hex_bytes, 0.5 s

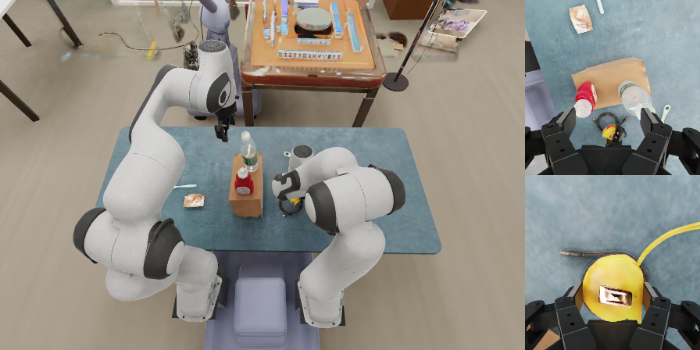R 135 1146 563, 1 100 -2, 70 -2 -71, 61. L -129 760 618, 0 100 0, 26 0 96, 70. Camera 1224, -1 87 50, 100 1 0

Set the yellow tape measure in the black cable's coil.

7D07F9804800800800C0A8008008008008008002DB
